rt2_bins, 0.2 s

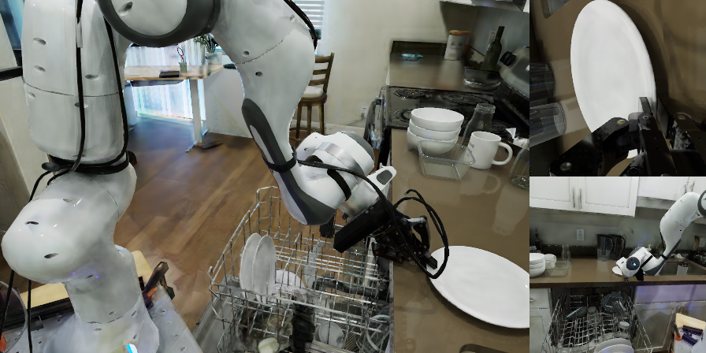R 538 -291 20, 36 -73 -57, -25 51 -82, 14. Camera -30 -507 493, 52 71 -48, 81 -59 1

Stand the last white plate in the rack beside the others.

0 128 128 129 128 127 127 254
